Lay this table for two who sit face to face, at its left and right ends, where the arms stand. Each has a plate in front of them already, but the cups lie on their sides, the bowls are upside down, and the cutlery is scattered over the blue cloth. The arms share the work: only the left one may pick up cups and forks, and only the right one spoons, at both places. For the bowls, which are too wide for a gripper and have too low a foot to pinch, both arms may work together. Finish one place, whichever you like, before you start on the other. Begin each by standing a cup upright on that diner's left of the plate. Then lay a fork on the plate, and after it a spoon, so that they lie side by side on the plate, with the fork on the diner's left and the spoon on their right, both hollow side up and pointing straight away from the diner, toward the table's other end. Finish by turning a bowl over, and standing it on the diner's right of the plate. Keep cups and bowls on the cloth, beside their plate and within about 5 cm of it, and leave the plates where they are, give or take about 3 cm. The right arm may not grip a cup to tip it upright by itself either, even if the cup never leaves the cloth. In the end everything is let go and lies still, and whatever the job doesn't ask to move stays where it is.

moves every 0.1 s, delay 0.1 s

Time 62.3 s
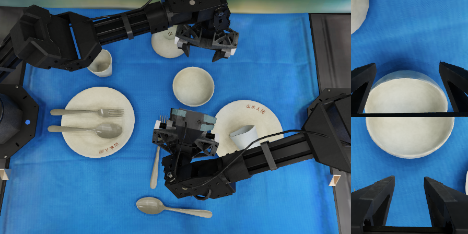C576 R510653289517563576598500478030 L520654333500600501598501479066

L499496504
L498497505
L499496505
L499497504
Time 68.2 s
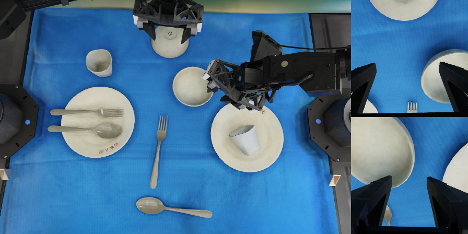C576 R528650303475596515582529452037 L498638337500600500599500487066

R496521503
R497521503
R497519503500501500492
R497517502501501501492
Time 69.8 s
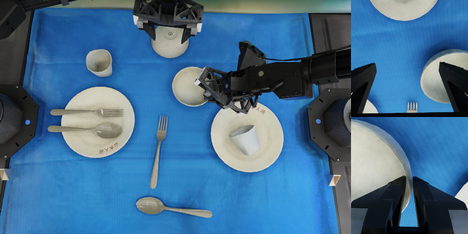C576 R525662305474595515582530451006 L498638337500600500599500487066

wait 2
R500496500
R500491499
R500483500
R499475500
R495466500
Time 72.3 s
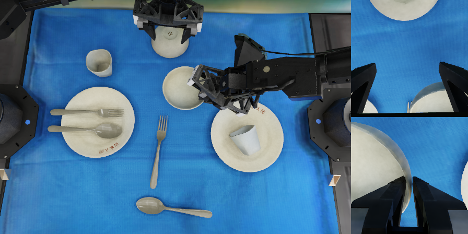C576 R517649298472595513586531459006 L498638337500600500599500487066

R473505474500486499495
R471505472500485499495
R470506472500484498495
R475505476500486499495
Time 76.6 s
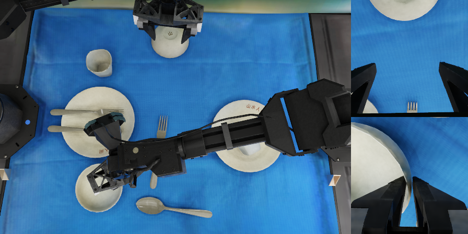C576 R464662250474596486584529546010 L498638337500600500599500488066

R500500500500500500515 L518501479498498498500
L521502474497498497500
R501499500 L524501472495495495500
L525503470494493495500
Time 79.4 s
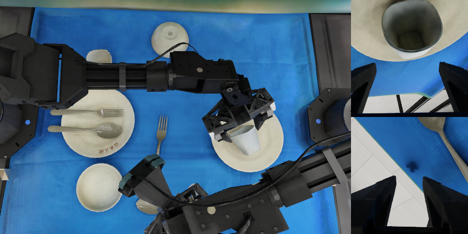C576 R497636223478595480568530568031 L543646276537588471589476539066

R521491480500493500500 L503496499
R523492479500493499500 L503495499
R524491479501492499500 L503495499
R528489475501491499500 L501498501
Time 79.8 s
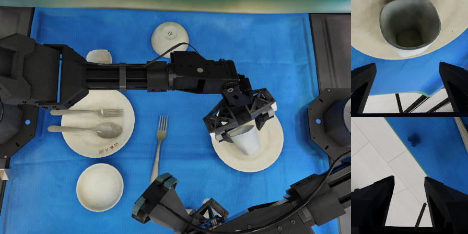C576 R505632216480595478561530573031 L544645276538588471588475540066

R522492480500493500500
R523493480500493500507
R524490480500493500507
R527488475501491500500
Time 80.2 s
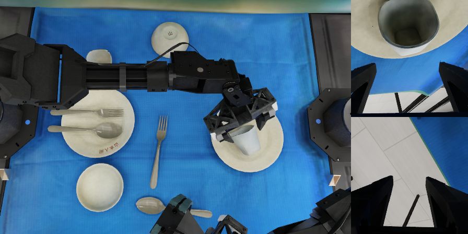C576 R513628208482595476555530578037 L544644276538588471588475540066

R522493480501493499500
R522493480501494499500
R520492482500495500500
R519490480500495500500
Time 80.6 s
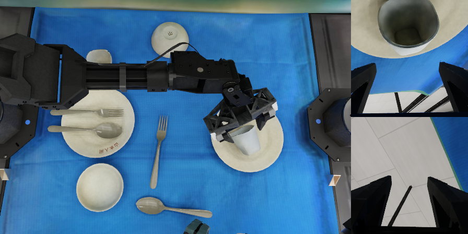C576 R521625200485596475548530583038 L544644276538588471588475540066

R519492481500496500500
R510494488
R506493490500499501500
R504494492500499500500
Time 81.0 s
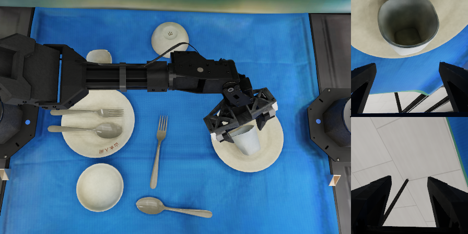C576 R527623195486596474544529585038 L544644276538588471588475540066

R505494490
R506495490500499501500
R504494491499499501500
R503494492
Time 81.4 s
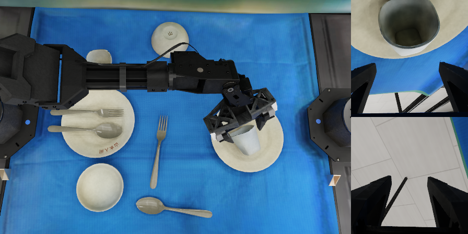C576 R530622193487596475542529586038 L544645276538588471588475540066

R503494492499499501500
R503494492
R502495494
R500496495
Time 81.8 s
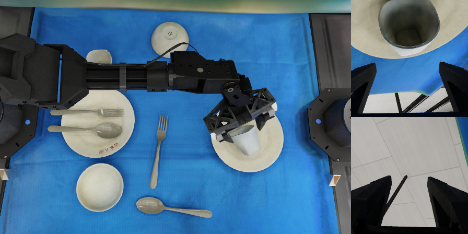C576 R531621191487596474542529586038 L544645276538588471588475540066

R498497497
R498498498
R497498498
R497497499
R497497498
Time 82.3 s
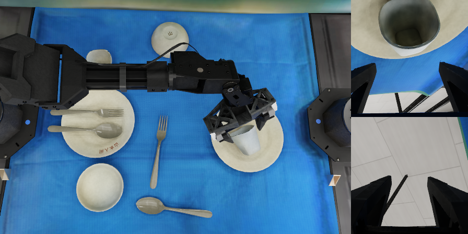C576 R532620190487596474541530586038 L544645276538588471588475540066

R498500499
hold
R500502500
R500502500
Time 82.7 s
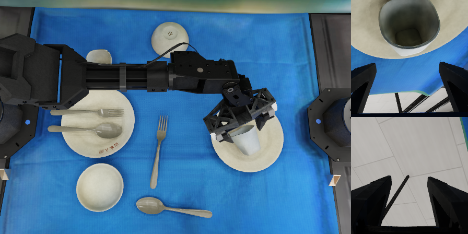C576 R531620190486595474542530586038 L544645276538588471588475540066

hold
hold
R500502500
R499502500
hold
R501503500
R500503500
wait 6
L505503497496499499500
L509507494493499499500
L512512492492498499500
L512515494493498499500
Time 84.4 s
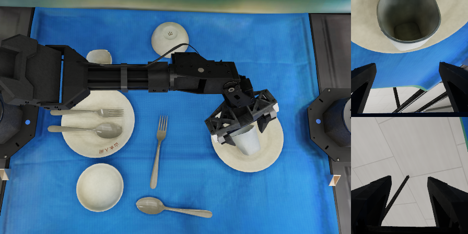C576 R531620190486595473542530586038 L546645273539585466588477542066

L513519494495499499500
L514520493496499499500
L513523492
L512523490
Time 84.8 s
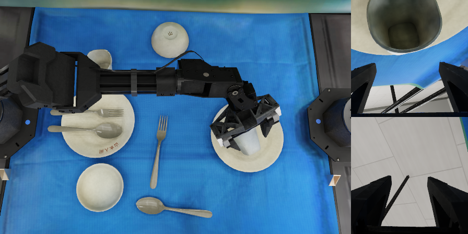C576 R531620190486595473542530586038 L549650272540583462587478544066

L510523489
L507524488
L505521489
L504519492
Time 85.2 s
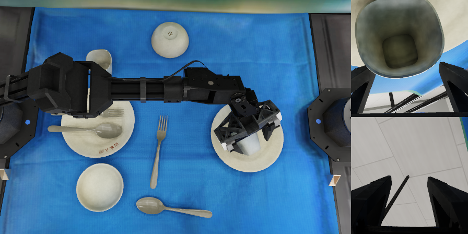C576 R531620190486595473542530586038 L552656270541583462587478544066

L503515494
L502512495
L501508496
L500507496
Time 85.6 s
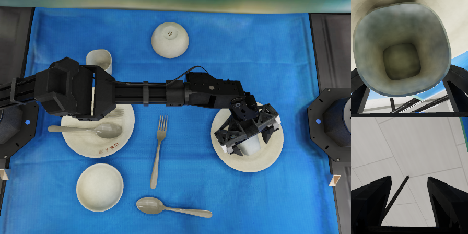C576 R531620190486595473542530586038 L553659269541583462587478545066

L500507495500500501472
L500507496500500501472
L499507495500500501484
L499507496500501501487
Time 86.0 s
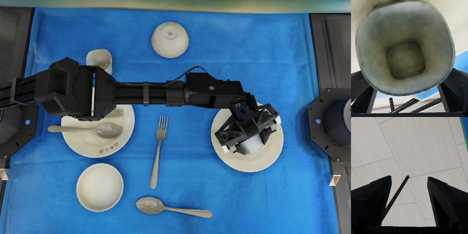C576 R531620190486595473542530586038 L553659269541583462587478545052

L499507496500501501487
L499506496500501501487
L498507496
L498506497
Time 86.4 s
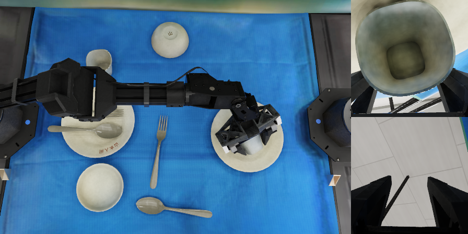C576 R531620190486595473542530586038 L554659269542583462586477545052

L497502498
L497497499
L495489500
L493480501
L492471505
L494459508
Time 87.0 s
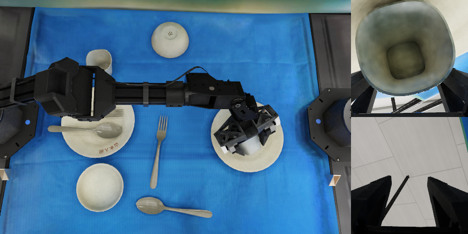C576 R531620190486595474542530586038 L551659269538584462588480544052

L498460508
L501465507499499496490
L503473507500498496490
L503476507500498497490
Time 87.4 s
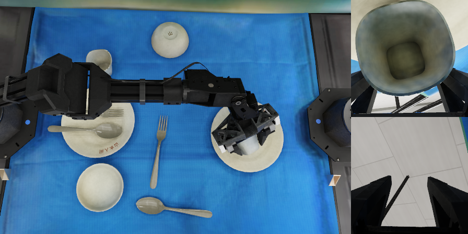C576 R531620190486595474542530586038 L550655268537585461588481543052

L504476508500498496490
L504474507500499495490
L504479507500499496490
L502488505
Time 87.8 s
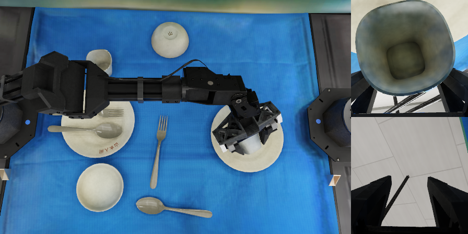C576 R531620190486595474542530586038 L550651269539584462588479544052

L501496505
L501497501
L500497499
L501497499
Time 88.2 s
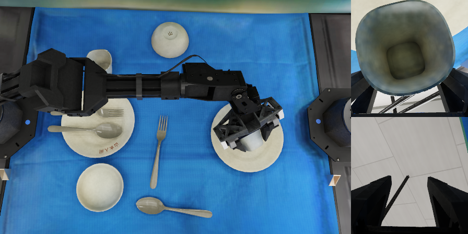C576 R531620190486595474542530586038 L551650270540583462587479545052

L501498499
hold
hold
hold
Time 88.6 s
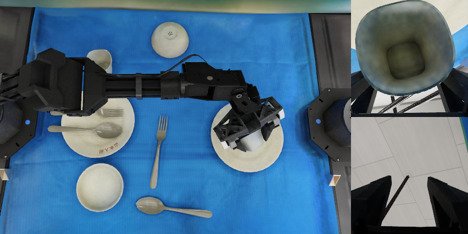C576 R531620190486595474542530586038 L551649270540583462587479544052

hold
L500502500
L500503500
L499503500
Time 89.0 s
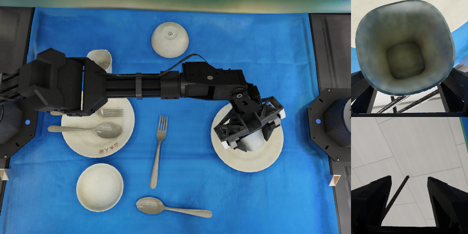C576 R531620190486595474542530586038 L551648270540583462587478544052

L499504500
L499503500
L499503500
L499504500
L499504494505505499490
L499506488511511497490
L499506483514514495490
L499505479515516494490
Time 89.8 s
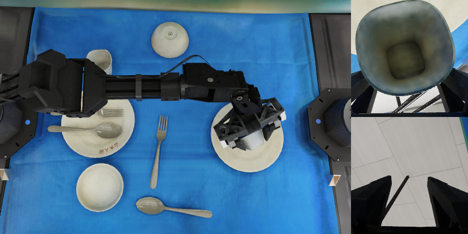C576 R531620190486595474542530586038 L551649269540585467590471533052

L500505480515516494490
L499505484516515494490
L500504488516515494490
L500503488516515494490
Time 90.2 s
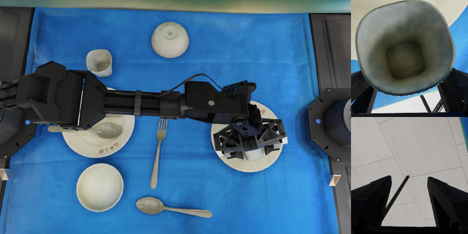C576 R531620190486595474542530586038 L551651264540588474591461512052

L500500488516515493490
L500500488516515493490
L501495488516515492490
L501494487516516492490
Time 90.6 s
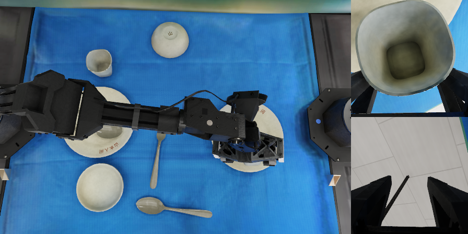C576 R531620190486595474542530586038 L551654260543589484588455484052

L501493488516516492490
L501493489516515492490
L501493488516515492490
L502493489516516492490
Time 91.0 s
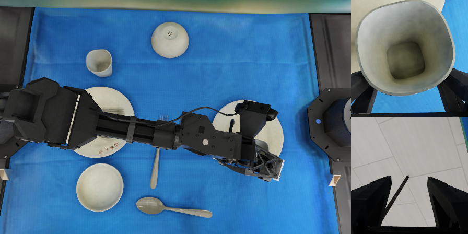C576 R531620190486595474542530586038 L551654256547588492579454460052

L502493488516516492490
L501494488517516492490
L501493489517516491490
L502493488516516491490
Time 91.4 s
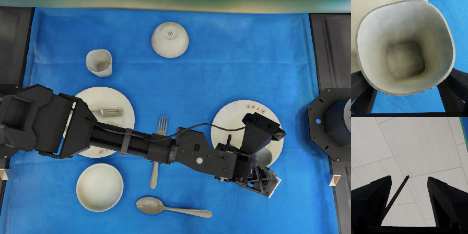C576 R531620190486595474542530586038 L550655252553585499565459437052

L502494488516516492490
L502494489516516492490
L502493489517516492490
L502493487517516491490
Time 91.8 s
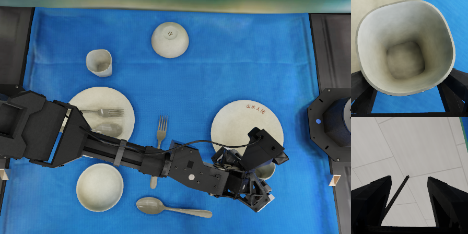C576 R531620190486595474542530586038 L551656249560580504549468419052

L502494487516516491490
L501495486516516492490
L501495485516516492490
L501496485517517492490
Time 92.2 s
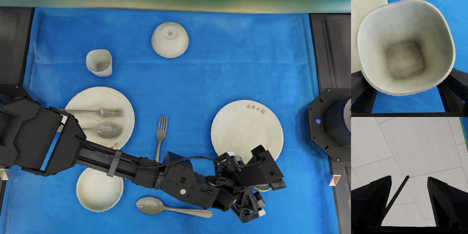C576 R531620190486595474542530586038 L551657245567574507530481407052

L502496484517517491490
L502498483516517491490
L501503485511511494490
L501504487505506496490
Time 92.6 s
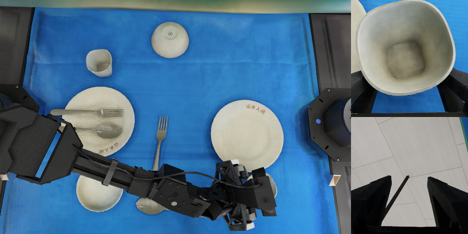C576 R531620190486595474542530586038 L551658240574567506512496401052

L500509492503503498490
L500511495
L498516498
L498518499
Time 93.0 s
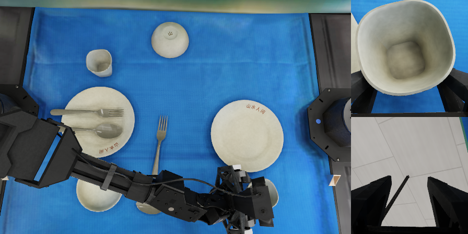C576 R531620190486595474542530586038 L551658238576565506510498401052

L498518498
L498516498
L498516498
L498516498
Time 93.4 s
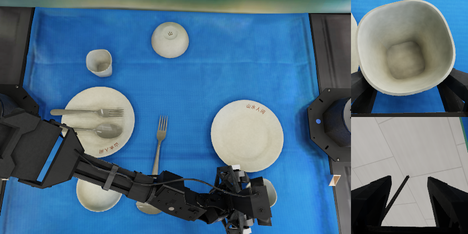C576 R531620190486595474542530586038 L551660238576565506510498401052

L498516498
L498513498
L498511498
L498509498
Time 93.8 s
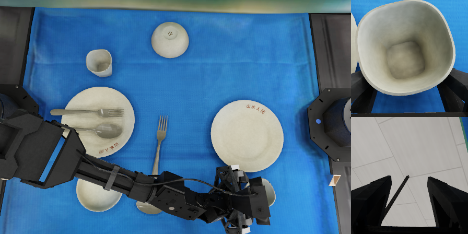C576 R531620190486595474542530586038 L551662238576565506510498401052

L498510498
L498510498
L498508498
L499504497
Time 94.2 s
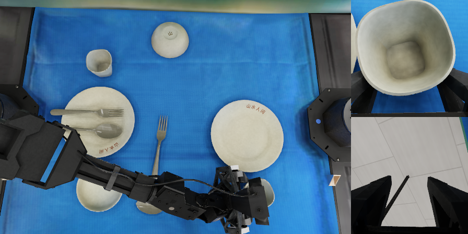C576 R531620190486595474542530586038 L551663238575565506510499400052

L499502499
hold
hold
hold
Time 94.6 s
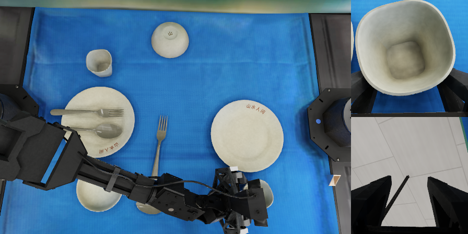C576 R531620190486595474542530586038 L551664237575565506509499400052

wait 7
L501499500500500500515
L500499500500500500515
L499500500500500500511
hold
